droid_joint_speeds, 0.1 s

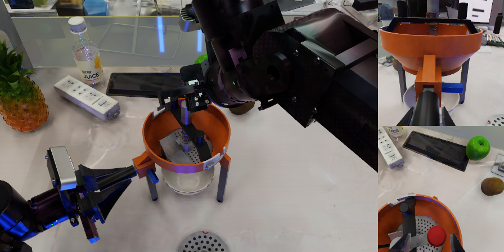R joints 34 103 108 -48 12 11, 430 -56 276, 68 22 -70, 31 -95 0, 33. L joints -12 114 31 87 50 -1, 362 87 126, 47 -88 4, -88 -47 -1, 20. Camera 71 -26 604, 65 -1 -76, -1 -100 0

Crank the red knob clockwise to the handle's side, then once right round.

[-0.03, 0.01, -0.06, 0.09, -0.01, -0.02, 0.61, 0.00, 0.00, 0.00, 0.00, 0.00, 0.00, 1.00]
